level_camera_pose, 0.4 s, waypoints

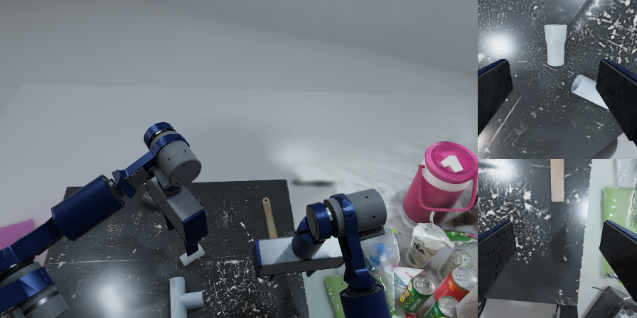R 94 773 373, -3 97 23, 99 0 12, 70. L -128 771 452, 0 100 0, 60 0 -80, 69. Camera 882, -1 75 66, 100 1 0
R524693343497597523599500512070 L468693363500600500560500420069

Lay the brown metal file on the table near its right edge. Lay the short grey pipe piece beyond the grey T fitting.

done
